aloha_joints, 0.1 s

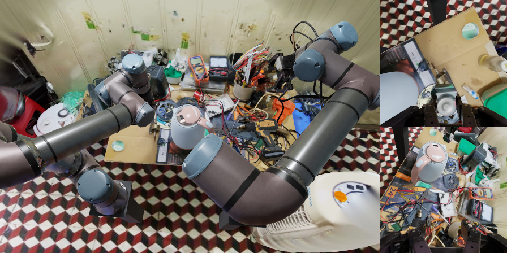R joints 50 -110 101 -77 -65 30, 407 -324 394, 23 36 -91, 90 27 33, 63. L joints 50 -104 125 -114 -89 -12, 377 166 194, 6 -3 -100, 46 89 1, 35. Camera -194 -46 1069, 49 2 -87, 6 -100 2
[0.869, -1.821, 2.185, -1.991, -1.553, -0.215, 0.40, 0.875, -1.926, 1.771, -1.351, -1.130, 0.531, 0.72]

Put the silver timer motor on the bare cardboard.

[0.822, -1.993, 2.502, -2.135, -1.552, -0.234, 0.00, 0.875, -1.926, 1.771, -1.351, -1.130, 0.531, 0.72]
